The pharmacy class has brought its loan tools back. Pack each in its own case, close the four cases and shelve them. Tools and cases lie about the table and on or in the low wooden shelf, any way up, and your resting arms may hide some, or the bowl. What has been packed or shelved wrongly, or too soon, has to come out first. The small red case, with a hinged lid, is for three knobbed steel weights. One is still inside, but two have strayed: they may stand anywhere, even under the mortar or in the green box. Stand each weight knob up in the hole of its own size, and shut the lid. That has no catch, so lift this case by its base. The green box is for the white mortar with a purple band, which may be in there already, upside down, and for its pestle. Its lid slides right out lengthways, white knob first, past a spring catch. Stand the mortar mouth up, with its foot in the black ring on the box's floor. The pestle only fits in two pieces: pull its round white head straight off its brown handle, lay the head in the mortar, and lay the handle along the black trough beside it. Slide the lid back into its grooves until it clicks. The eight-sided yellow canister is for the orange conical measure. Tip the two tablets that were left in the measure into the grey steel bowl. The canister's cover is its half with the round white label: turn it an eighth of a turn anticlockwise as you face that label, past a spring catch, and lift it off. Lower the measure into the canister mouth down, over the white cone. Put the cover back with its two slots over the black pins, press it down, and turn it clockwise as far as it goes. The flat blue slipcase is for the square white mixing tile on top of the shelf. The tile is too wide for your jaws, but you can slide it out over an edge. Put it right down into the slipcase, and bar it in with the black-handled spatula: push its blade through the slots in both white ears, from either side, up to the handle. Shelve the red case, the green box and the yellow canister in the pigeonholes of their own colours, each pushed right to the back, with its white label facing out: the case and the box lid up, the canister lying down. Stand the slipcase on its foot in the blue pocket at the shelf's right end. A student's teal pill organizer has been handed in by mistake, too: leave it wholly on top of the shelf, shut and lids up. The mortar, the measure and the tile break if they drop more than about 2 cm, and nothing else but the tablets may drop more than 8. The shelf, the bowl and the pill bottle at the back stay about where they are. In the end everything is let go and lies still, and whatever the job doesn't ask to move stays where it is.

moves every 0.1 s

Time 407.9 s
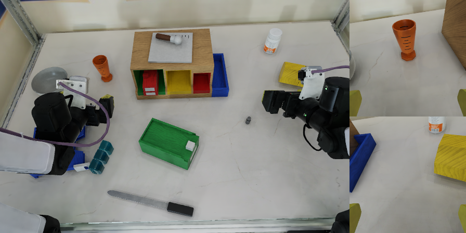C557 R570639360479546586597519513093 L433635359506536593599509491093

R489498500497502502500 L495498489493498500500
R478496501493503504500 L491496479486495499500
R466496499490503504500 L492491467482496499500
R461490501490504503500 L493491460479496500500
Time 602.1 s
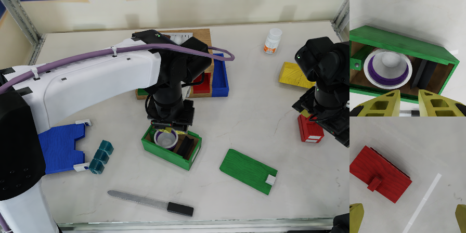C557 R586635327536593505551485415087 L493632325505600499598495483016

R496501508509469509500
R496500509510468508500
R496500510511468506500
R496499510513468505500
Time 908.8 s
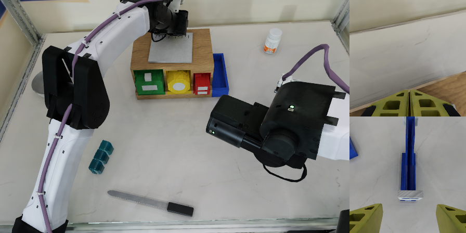C557 R549615319536571560587497450050 L498623412530571564595487470000

L492514492493499503500
L491520488491499504500
L490524484489499505500
L489530480486499506500
L489534476484499507500
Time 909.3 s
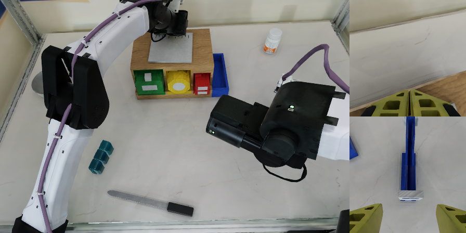C557 R549615319536571560587497450050 L497623412530571563594487470000

L489538471482498507500
L489539465481498507500
L489539459480498507500
L491538456480498506500
L493538455480498506500
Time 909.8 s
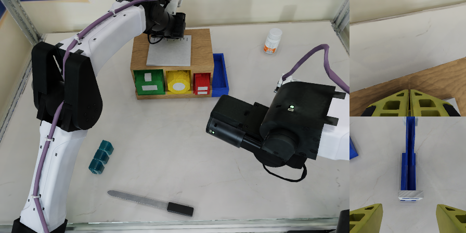C557 R549615319536571560587497450050 L495623408529574561595486471000

L496538454482499505500
L498537455483500505500
L498537460484500505500
L501538464484500505500
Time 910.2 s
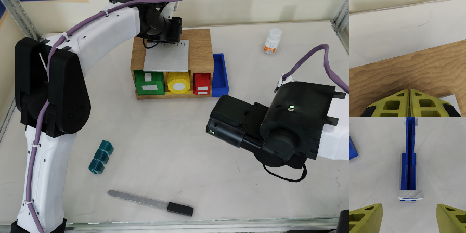C557 R549615319536571560587497450050 L493623402528575559595486473000

L503538465485500505500
L503538463484500506500
L503538464484501506500
L504538464484501506500
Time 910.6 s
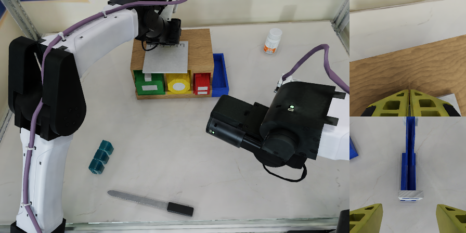C557 R549615319536571560587497450050 L492623400528575560595486473000

L504538462484501506500
L504539461483501506500
L505539462483501506500
L506539465483501505500
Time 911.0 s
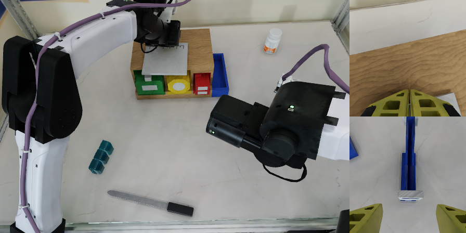C557 R549615319536571560587497450050 L492623399528575560595486473000

L506539467483501505500
L506539467483502506500
L506539468483502506500
L506539468483502506500
L506539468483502506500
L506539468483502506500
L506539468483502506500
L506539465483502506500
L506539462483502505500
L506539459483502506500
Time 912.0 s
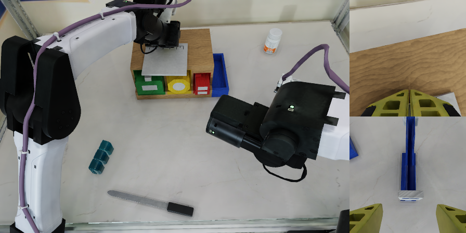C557 R549615319536571560587497450050 L492622398528575560595486474000

L506539457483502506500
L507539460483502506500
L507539463483502505500
L507539466483502505500
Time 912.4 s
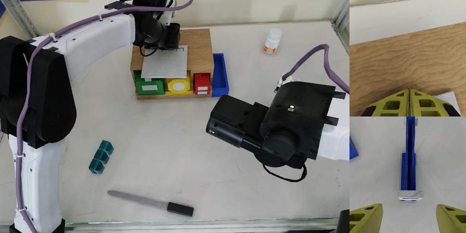C557 R549615319536571560587497450050 L491622396528575560595486474000

L507539467483502505500
L507539467483502505500
L507539467483502505500
L507539467483502505500
L507539467483502505500
L507539467483502505500
R499502501498494499500 L503529477487502505500
R497503501496488498500 L499519487491502504500
R497503501495485497500 L496513493494501504500
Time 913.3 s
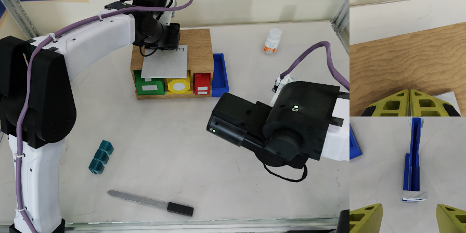C557 R548614320533571562590497456050 L491622396528575560595486474000

R496502501494480495500 L497508498496501502500
R493500502494476493500 L500504501498501501500
R488497505496474491500 L501501505500501500500
R484494507497472490500 L503498507502501499500
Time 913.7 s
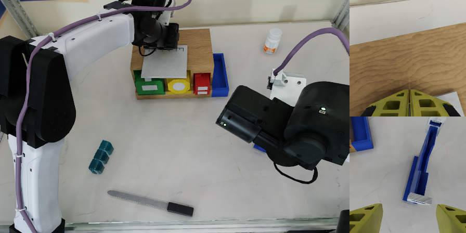C557 R546612321524571566597490476050 L490623396527575560596486474000

R481495509498472490492 L505488508
R478495511499472490492 L507479509502501498500
R475496512501473491495 L508472502503501498500
R473497514502473492500 L509465496504501497500
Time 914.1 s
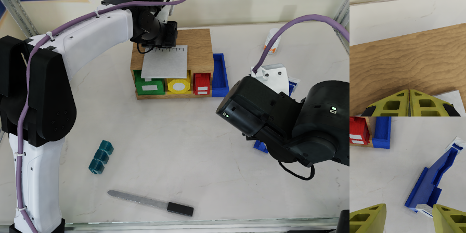C557 R541609324513569571598480501043 L489622395526577558596487475000

R471498515504473492500 L511465492505502497500
R469499516505472492500 L512460491507502496500
R467499517506473492500 L511458488507501496500
R465498518508473492500 L511457489508501496500
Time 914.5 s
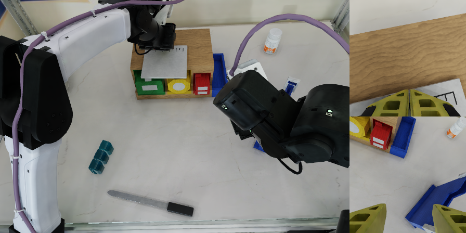C557 R533608328502566575592469524043 L488621392525579556596487476000

R463499519509474492500 L514458494509501495500
R461501519510474491500 L516461498509501495500
R460503520511475490500 L515464501509501495500
R459504521512475490500 L514465501508501495500
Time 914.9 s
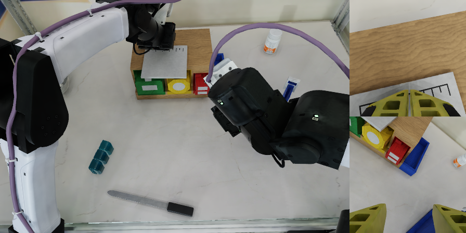C557 R525608333491559580580456541043 L488620391525579556596487475000

R460504521514476490500 L514465502509501495500
R460503521515477491500 L514465502509501495500
R460502521516478491500 L513466503508501495500
R460501521517478491500 L510472505507500496500
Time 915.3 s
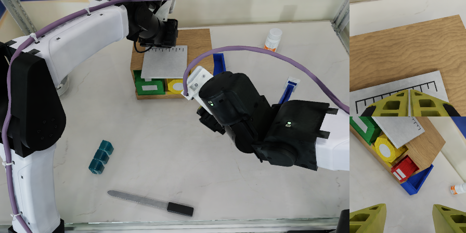C557 R516610338482551584564441550043 L490615389528577558595486473000

R461501520519479491500 L506481507506500497500
R462501519520480491500 L502489507504499498500
R464500517521481491500 L501494505503499499500
R465499517521481491500 L501495504
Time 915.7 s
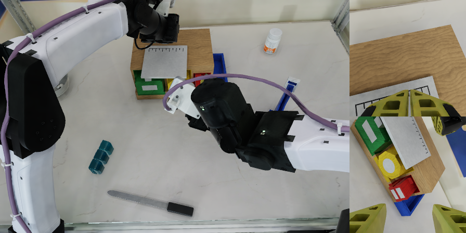C557 R508614343474542587544425549043 L491612390529575560595485473000

R467498515522482491500 L500496504
R469498514523483491500 L500497503
R472499513524485491500
R474499511525486491500
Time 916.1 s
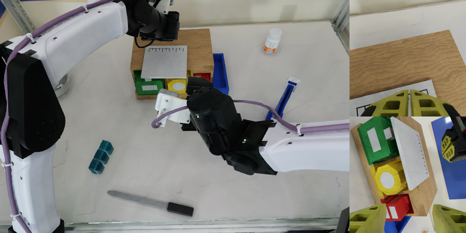C557 R500618347468531589525412540043 L491611391529573562595485473000

R477498510526487491500
R480498508526487491500
R484498506527488492500
R486498504527489492500
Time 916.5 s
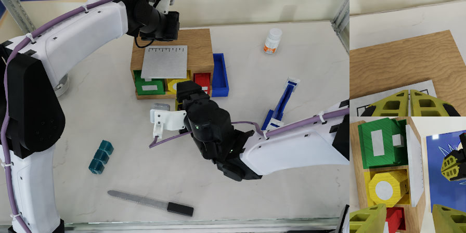C557 R496623350463519591507403523043 L491611391529573562595485473000

R487499505525490493500
R488497505522491495500
R491491503518493499500
R491487504513494502500
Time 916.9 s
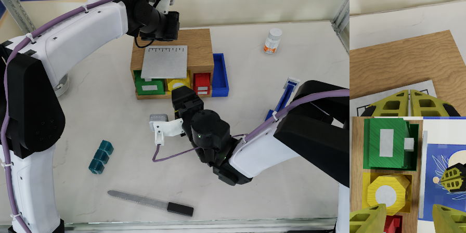C557 R494628352460510591495400508043 L491611391529573562595485473000

R490485505510494505500
R489487507507494506500
R489490507506495505500
R490492506505495505500
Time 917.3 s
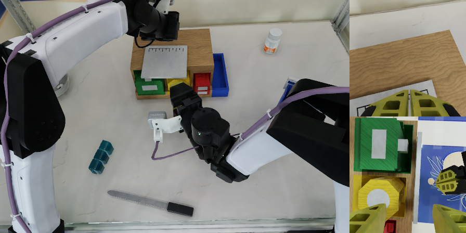C557 R493626354460506591495400505043 L491611391529573562595485473000

R489492506504495505500
R490492507504495505500
R491493506504495505500
R492495503503495504500
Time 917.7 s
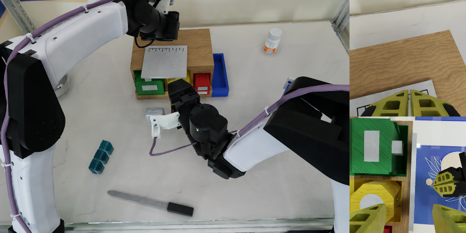C557 R492625356460504591497400503043 L491611391529573562595485473000

R493497500503495503500
R493496500503495504500
R493496499503495504500
R493496499503495504500
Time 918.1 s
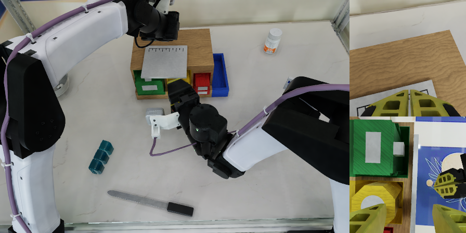C557 R492626356459504591497400503043 L491611391529573562595485473000

R495495500503496504500
R496493500503497504500
R498493500502498503500
R499495500
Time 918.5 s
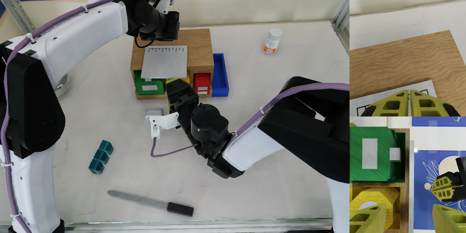C557 R490625356455501589500400501043 L491611391529573562595485473000

hold
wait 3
R499500504 L492501492499499501500
R497500508 L484500485499497501500
R496500510 L474500475498496502500
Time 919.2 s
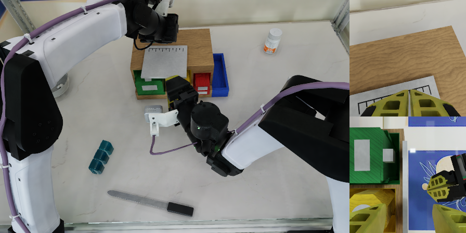C557 R490622357455499589502400499043 L490612389528575560596486474000

R496505509 L467496469498494503500
R497511506498499497500 L465491471500493502500
R497513505497498496500 L461492472499492502530
R497512505497499496500 L459498471498492503530
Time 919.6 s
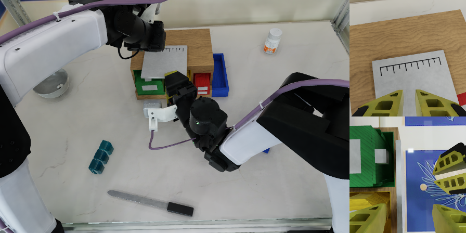C557 R489622360455497589503400498043 L481609379523576561597488478019

R496510505498499496500 L459502469497492503519
R496511504497499496500 L459505466496492504500
R497514502497499495500 L459504465496492504500
R499515501496499495500 L458505464495492504500
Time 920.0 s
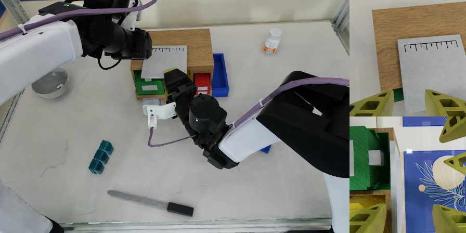C557 R489620361455496589504400498043 L472607372519576562598489484029

R499515500496500495500 L457507462493492504500
R499514500496500495500 L456509460492492505500
R499514500497500495500 L457511459492493505500
R499512500497500496500 L457513457491493505500
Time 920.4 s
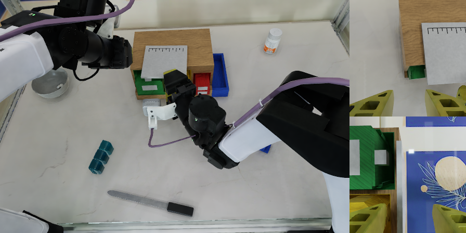C557 R489622361455498589502400499043 L461605363513577562599491490029

R499509500498500497500 L458513457491493505500
R499505500 L459513457490493505500
L459514456490494505500
L459515456490495505500
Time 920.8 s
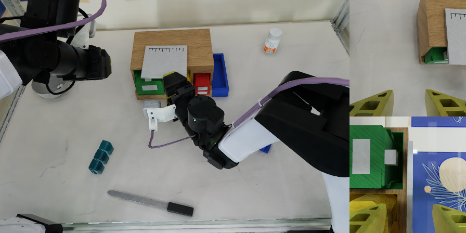C557 R488624361454501589499400501043 L448603352506579561600492499029

L460516455489496505500
L462515455489497505500
L464516454489497505500
L466517454488498504500
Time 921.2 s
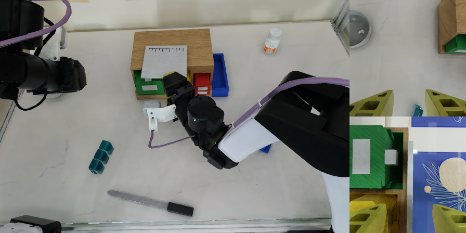C557 R488625361454501589499400501043 L435602342499580560600496508029

L466517453488498503500
L469517456488499502500
L476518459488500501500
L484518464488502500500
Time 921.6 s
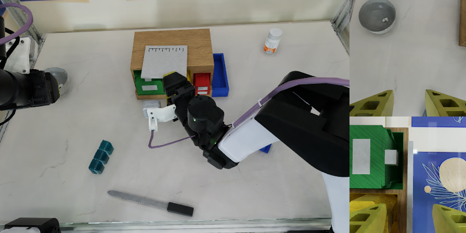C557 R488625361454501589499400501043 L423601333492582557599499515029

L489519469489503499500
L492519472490503498500
L497519477491503498500
L500518480491503498500
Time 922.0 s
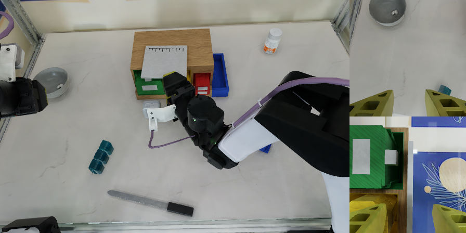C557 R488625361454501589499400501043 L419601328490583555599501517029

L501517481491503497500
L499517481491503497500
L500516483492503497500
L501515483493503497500
